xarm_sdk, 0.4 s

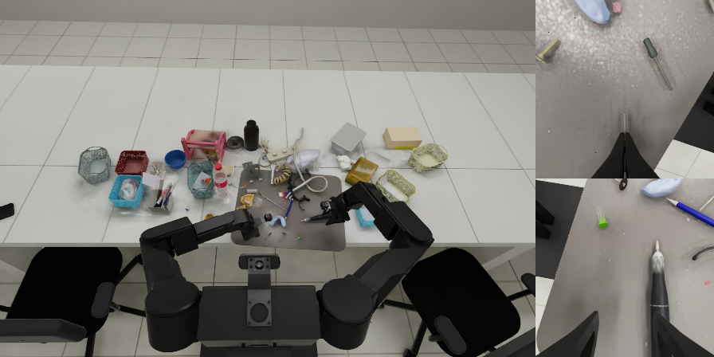R 440 -286 83, -9 50 -86, 99 17 0, 45. L 399 29 23, 8 -19 -98, -94 -34 -1, 1. Camera -140 4 1212, 57 -3 -82, -2 -100 3
right.set_servo_cartesian([439.9, -286.2, 83.2, 179.9, -30.3, 99.9])
right.set_gripper_position(384)
left.set_servo_cartesian([398.5, 29.1, 22.9, -179.4, -12.2, -70.0])
left.set_gripper_position(6)

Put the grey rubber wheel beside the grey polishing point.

right.set_servo_cartesian([439.9, -286.2, 83.1, 179.9, -30.3, 99.8])
right.set_gripper_position(389)
left.set_servo_cartesian([393.8, 19.2, 16.0, -179.6, -11.4, -71.1])
left.set_gripper_position(0)
